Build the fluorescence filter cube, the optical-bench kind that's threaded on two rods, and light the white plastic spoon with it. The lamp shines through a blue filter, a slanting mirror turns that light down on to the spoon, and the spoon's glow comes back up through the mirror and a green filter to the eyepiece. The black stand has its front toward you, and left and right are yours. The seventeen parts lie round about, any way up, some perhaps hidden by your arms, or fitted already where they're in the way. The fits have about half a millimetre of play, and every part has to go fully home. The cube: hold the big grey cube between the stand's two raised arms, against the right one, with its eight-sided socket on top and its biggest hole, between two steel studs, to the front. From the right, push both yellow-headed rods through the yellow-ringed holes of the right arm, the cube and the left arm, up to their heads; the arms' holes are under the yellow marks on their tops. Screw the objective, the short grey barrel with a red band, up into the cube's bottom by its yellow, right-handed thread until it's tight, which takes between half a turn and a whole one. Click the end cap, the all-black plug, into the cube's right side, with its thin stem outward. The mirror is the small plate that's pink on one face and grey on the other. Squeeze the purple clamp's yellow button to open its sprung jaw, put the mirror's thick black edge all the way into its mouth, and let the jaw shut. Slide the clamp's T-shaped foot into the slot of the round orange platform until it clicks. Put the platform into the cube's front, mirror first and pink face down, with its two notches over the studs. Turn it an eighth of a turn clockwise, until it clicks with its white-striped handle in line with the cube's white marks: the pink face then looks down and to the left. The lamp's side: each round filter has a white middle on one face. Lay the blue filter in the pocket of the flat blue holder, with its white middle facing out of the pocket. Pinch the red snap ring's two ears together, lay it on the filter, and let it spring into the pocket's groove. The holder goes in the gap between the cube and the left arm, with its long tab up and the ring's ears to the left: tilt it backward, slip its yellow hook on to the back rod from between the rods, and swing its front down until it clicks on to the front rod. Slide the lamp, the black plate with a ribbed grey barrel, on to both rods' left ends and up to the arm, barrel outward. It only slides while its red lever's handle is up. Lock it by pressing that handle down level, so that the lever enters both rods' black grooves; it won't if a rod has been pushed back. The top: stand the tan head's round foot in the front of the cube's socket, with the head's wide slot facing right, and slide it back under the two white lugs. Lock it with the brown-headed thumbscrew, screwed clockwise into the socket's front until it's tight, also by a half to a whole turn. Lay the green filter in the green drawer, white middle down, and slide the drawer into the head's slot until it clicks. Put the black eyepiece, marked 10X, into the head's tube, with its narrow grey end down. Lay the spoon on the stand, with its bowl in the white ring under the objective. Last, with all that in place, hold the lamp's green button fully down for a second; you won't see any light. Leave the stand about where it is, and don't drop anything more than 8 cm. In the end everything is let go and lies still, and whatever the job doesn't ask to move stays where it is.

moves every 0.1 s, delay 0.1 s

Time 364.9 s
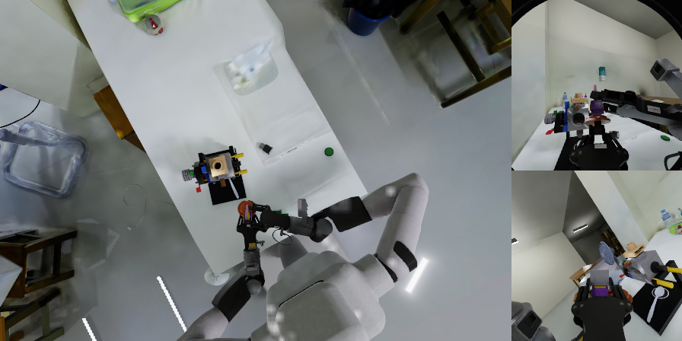C587 R495766229404480521507556582043e627757249 L496784233492481598600503509016e450761123

R500502504
R499502503
R499501503
R499500503
R498500503
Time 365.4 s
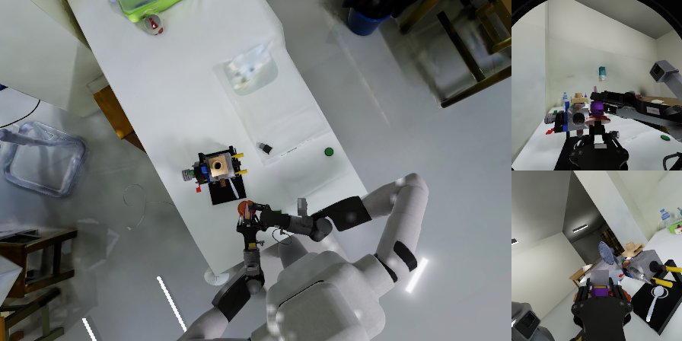C587 R495767230404481521507557582043e627757249 L496784233492481598600503509016e450761123

R497500502501499500490
R497500502501498501490
R498500503501496503490
R500501504500495504490
R502502505501493504490
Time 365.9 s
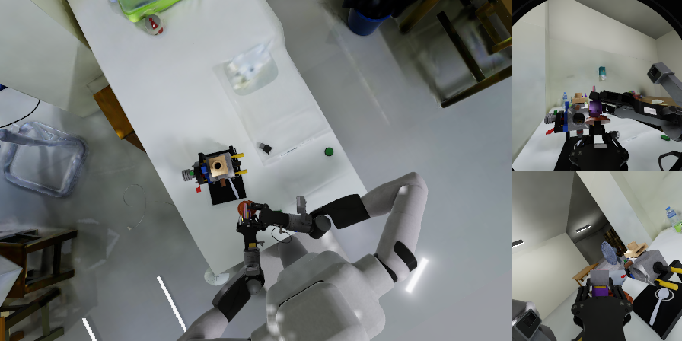C587 R495767230404477517501557582043e626757250 L496784233492481598600503509016e450761123

R503502505501492505490
R501503508502496503490
R500505509
R499506510
R500500500500500500490
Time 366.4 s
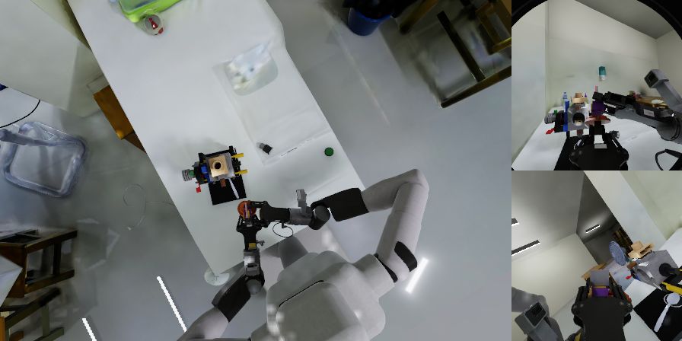C587 R495767230404471507489556582043e626755252 L496784233492481598600503509016e450761123

R500500500
hold
hold
R500499499
R501498496
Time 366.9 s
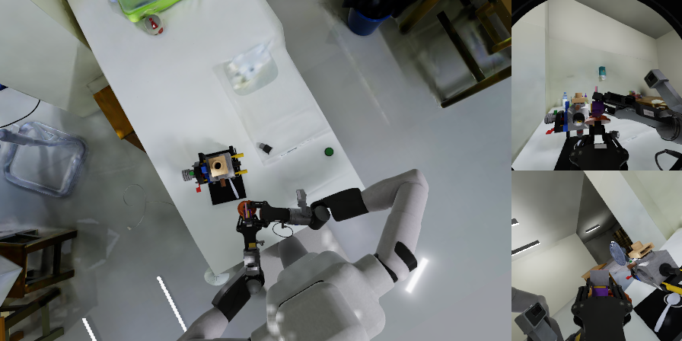C587 R495767230405471508490556582043e626755252 L496784233492481598600503509016e450761123

R501497494
R501496493
R500498496
hold
hold
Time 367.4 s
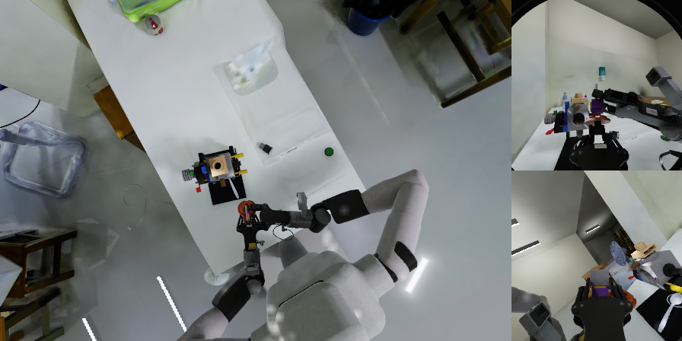C587 R495765228405471508490556582043e626755251 L496784233492481598600503509016e450761123

hold
R501502502500504497490
R501503503500508494490
R501501502500509494490
R501501503500509494490
R500501502500505497490
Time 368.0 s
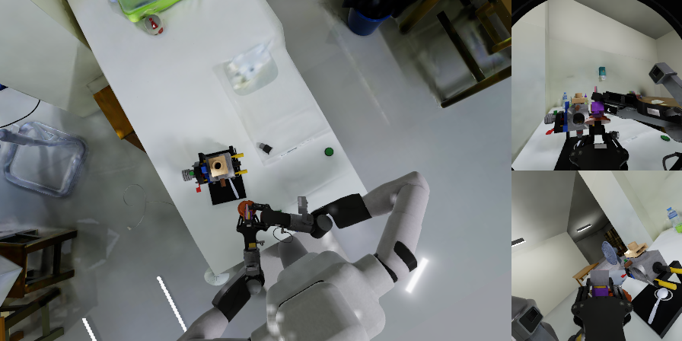C587 R496767230404479518504556583043e627756250 L496784233492481598600503509016e450761123

R500501502
R500501503
R500502504
R500502504
R499501504
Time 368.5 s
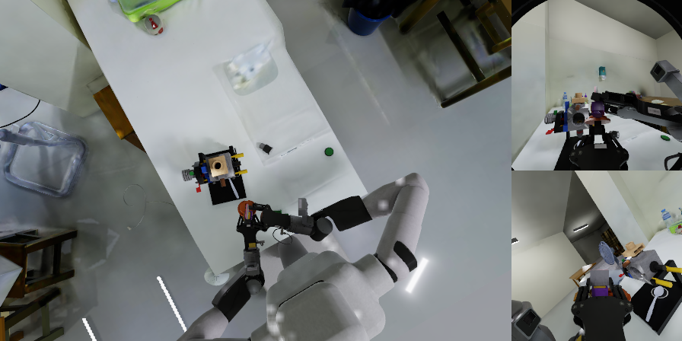C587 R496767230404480520506556583043e627757249 L496784233492481598600503509016e450761123

R498501504
R498501504
R498501504500500500490
R497502504500499501490
R498502504500496502490
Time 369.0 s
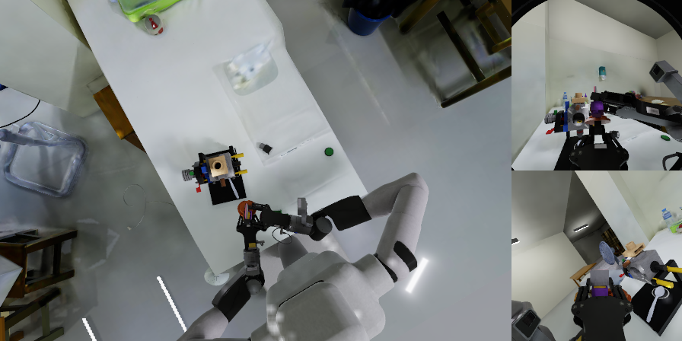C587 R495767230404480520505556582043e627757249 L496784233492481598600503509016e450761123

R500502505501495503490
R502502505501494505490
R503503506500493505490
R502505509501496503490
R500506511
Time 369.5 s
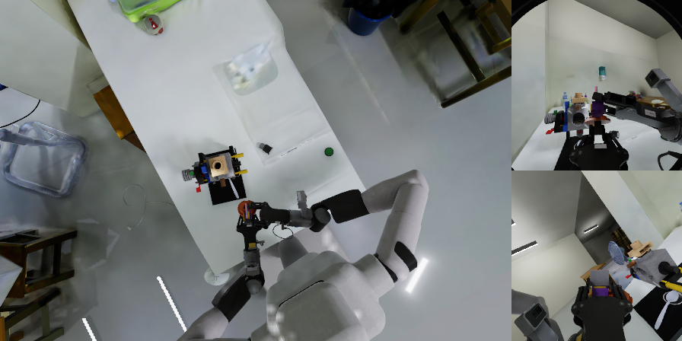C587 R496767230404472508490557582043e626755251 L496784233492481598600503509016e450761123

R500500500500500500490
R500500500
hold
hold
R501498498
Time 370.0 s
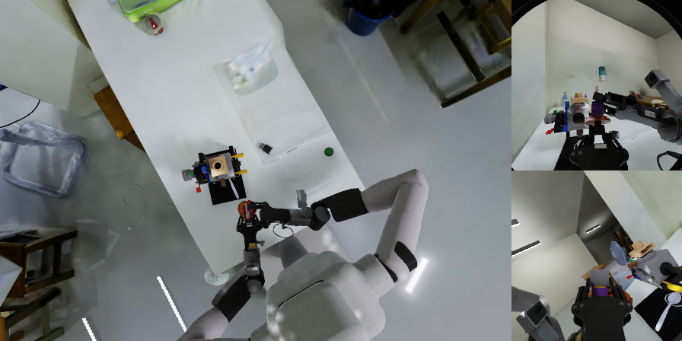C587 R496767230405471507489556582043e626755252 L496784233492481598600503509016e450761123

R501496494
R501497494
R500498497
hold
hold
